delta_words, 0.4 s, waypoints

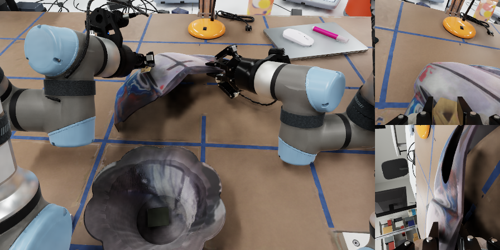R 61 394 572, -61 34 71, 13 93 -34, 22. L -115 383 579, 32 57 76, 94 -28 -18, 30. Camera 481, -1 73 68, 100 1 0

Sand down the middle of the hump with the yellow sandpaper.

R close 21 L right 6 up 1 away 3 tipaway 0 close 30
